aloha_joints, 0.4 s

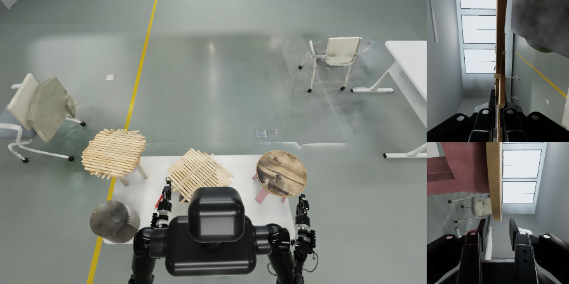R joints -35 -9 114 77 -62 22 32, 252 -527 251, 97 -24 -5, 5 -2 100, 31. L joints 31 2 -73 -108 79 11 -16, 338 229 284, 100 -8 -1, -1 -1 -100, 7. Camera -95 5 1431, 52 -3 -85, -2 -100 2
[0.536, 0.027, -1.269, -1.890, 1.373, 0.192, -0.274, 0.08, -0.611, -0.160, 1.997, 1.348, -1.087, 0.387, 0.562, 0.36]

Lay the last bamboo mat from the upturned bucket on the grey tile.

[0.296, 0.330, -1.348, -1.754, 1.100, -0.123, -0.244, 0.00, -0.611, -0.160, 1.997, 1.348, -1.087, 0.387, 0.562, 0.36]
